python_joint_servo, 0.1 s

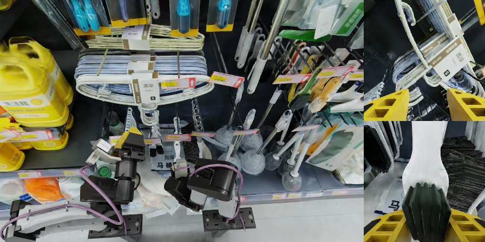R joints 65 104 13 53 53 30, 235 -39 307, 92 8 -37, 11 -99 5, 29. L joints -80 38 37 41 -73 -16, 181 107 705, 98 -6 19, -19 -57 80, 43. Camera -161 -26 1245, 57 -3 -82, -6 -100 0
right.servo_j([1.130, 1.811, 0.219, 0.921, 0.932, 0.517])
right.gripper.move(0.029)
left.servo_j([-1.401, 0.660, 0.646, 0.715, -1.268, -0.273])
left.gripper.move(0.043)

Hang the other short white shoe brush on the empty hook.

right.servo_j([1.130, 1.817, 0.218, 0.925, 0.955, 0.535])
right.gripper.move(0.000)
